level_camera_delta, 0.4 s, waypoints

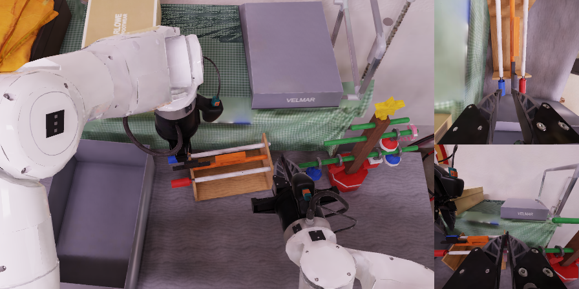R 119 810 355, -15 37 92, 99 0 16, 7. L -72 851 404, 2 99 -12, 15 -12 -98, 25. Camera 876, 0 90 44, 100 0 0

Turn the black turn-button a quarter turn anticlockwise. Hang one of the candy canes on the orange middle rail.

R483492528488500498493 L482509514492499499499
